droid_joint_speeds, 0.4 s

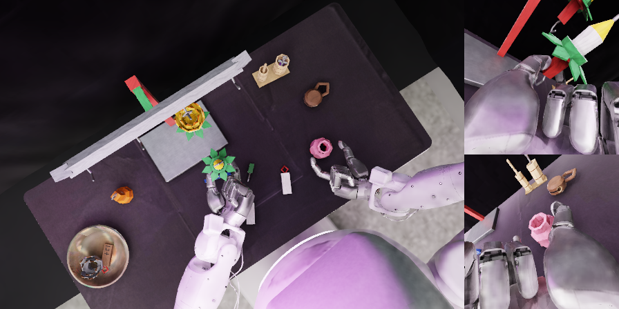R joints 73 -81 -49 120 110 36 -22, 279 -256 83, 99 -9 4, -10 -98 19, 80, tips -64 -48 198, -61 -143 198, -27 -77 97, -7 -80 91, 11 -88 81. L joints 34 -45 24 110 97 4 -4, 433 27 184, 96 -16 25, -15 -99 -3, 14, tips -45 84 190, -45 107 191, -27 77 97, -6 80 92, 12 87 83. Camera 379 24 1045, 6 -5 -100, -58 -81 0

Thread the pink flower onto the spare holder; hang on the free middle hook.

[-0.11, 0.16, 0.01, 0.05, 0.17, 0.30, 0.11, 0.13, 0.000, 0.000, 0.000, 0.000, 0.000, 0.000, 0.000, 0.000, 0.000, 0.000, 0.000, 0.000, 0.000, 0.000, 0.000, 0.00, 0.00, 0.00, 0.00, 0.00, 0.00, 0.00, 1.00, 0.000, 0.000, 0.000, 0.000, 0.000, 0.000, 0.000, 0.000, 0.000, 0.000, 0.000, 0.000, 0.000, 0.000, 0.000]
